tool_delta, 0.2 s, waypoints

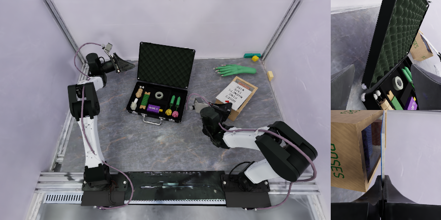R 271 725 438, 42 20 89, 13 -98 16, 3. L -211 737 706, 89 1 46, 32 -73 -60, 84. Camera 859, -2 87 50, 100 3 0

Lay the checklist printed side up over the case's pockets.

R501502501500498500497 L500500500500499500501
